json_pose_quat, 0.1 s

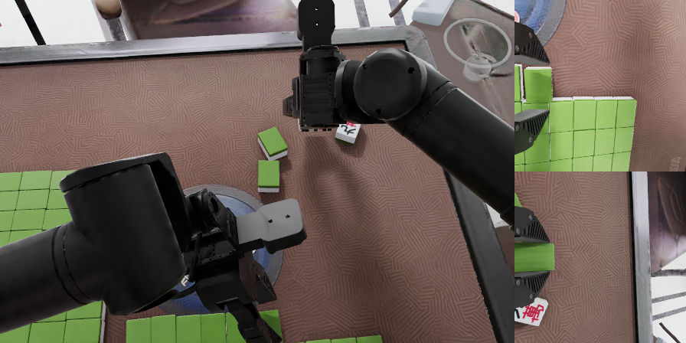R 663 -96 62, 50 -3 -87, -4 -100 1, 35. L 315 2 56, -20 -35 -92, -98 -2 22, 56. Camera 161 28 752, 49 -3 -87, -7 -100 0
{"right": {"position": [0.663, -0.096, 0.062], "rotation": [0.009, 0.966, -0.018, 0.257], "gripper": 0.035}, "left": {"position": [0.315, 0.002, 0.056], "rotation": [0.199, 0.713, -0.671, 0.048], "gripper": 0.056}}

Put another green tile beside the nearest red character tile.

{"right": {"position": [0.665, -0.095, 0.070], "rotation": [0.006, 0.965, -0.019, 0.260], "gripper": 0.000}, "left": {"position": [0.315, 0.002, 0.062], "rotation": [0.197, 0.712, -0.672, 0.054], "gripper": 0.057}}
